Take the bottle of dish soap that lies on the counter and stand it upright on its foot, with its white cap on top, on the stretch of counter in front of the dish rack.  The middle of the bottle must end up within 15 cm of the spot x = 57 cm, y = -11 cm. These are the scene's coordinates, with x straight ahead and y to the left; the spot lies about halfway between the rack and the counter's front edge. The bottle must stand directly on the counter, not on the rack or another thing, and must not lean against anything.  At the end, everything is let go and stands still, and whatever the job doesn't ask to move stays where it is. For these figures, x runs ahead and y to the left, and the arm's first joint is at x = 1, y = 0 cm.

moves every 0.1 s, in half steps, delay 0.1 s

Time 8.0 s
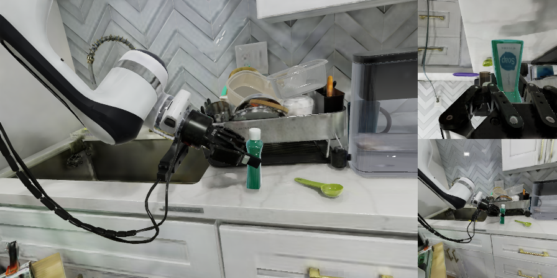C518 R520558380586548484519499598037e401447337

R503512505497498491490
R504510501
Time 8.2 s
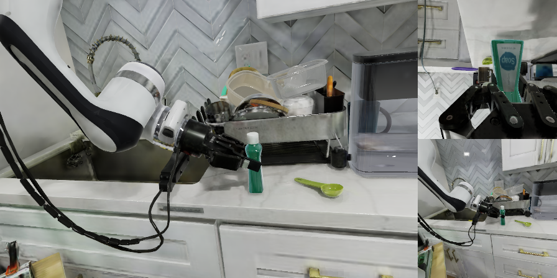C518 R520560381589543483518501598037e403448338

R504512499
R504514499
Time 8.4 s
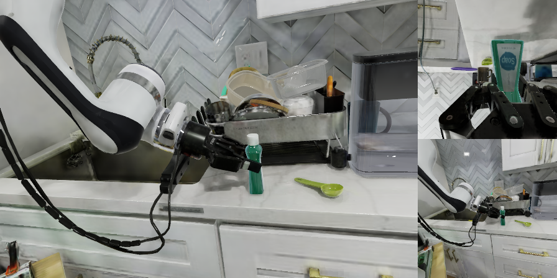C518 R520562380589543484518501598037e404448338

R504514503
R500514502
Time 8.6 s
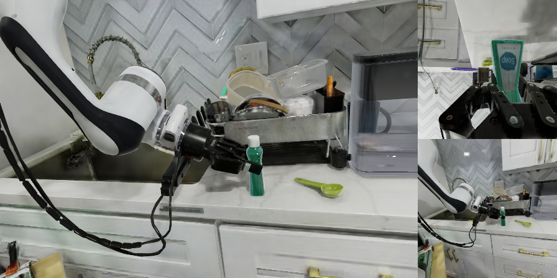C518 R521562380589542484518500598037e405448338

R500514502
R498514502
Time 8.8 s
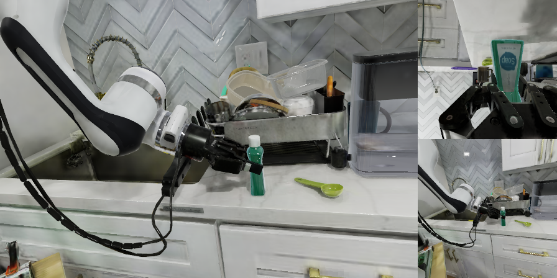C518 R521562380590541484518500598037e405448338

R498514502
R498514502
R498514502
R498514502
R498514502
R498510502502500502538
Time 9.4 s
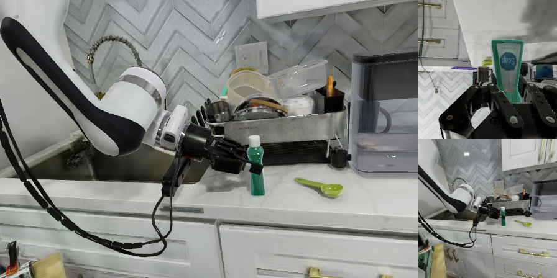C518 R521562380590541484518500598037e405448338

R500506500502500502538
R500504500502500502538
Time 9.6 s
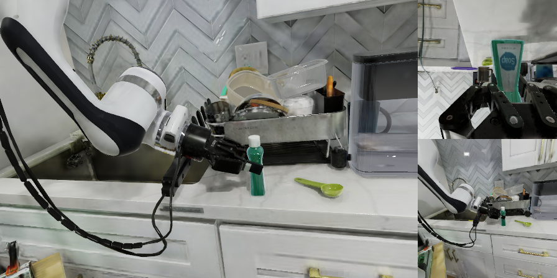C518 R521562381589542484518500598041e405448338

R504494499500500500530
R483482503498500500521
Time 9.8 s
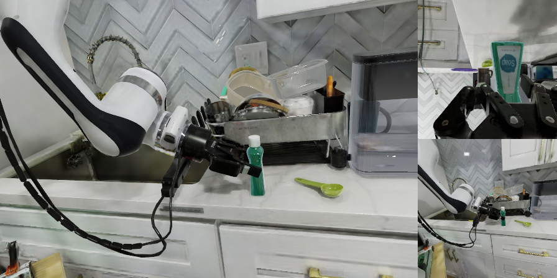C518 R521562380589542484518500598058e405448338

R461474506498500498512
R433452512
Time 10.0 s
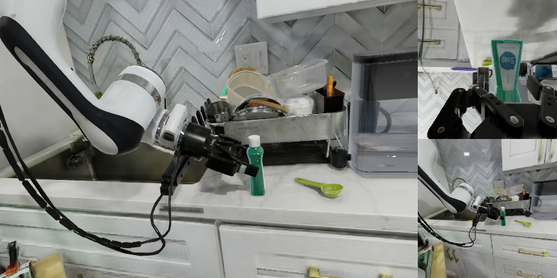C518 R519560381589542484518500598073e402447338

R423438512
R431420511
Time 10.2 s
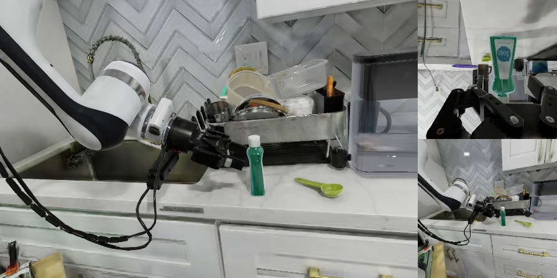C518 R512555382590541484518500598075e393446336

R440416509
R467452503
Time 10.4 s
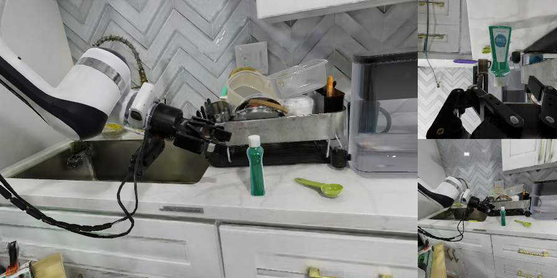C518 R505546384590540484517500598075e381446333

R488488498
R505512497
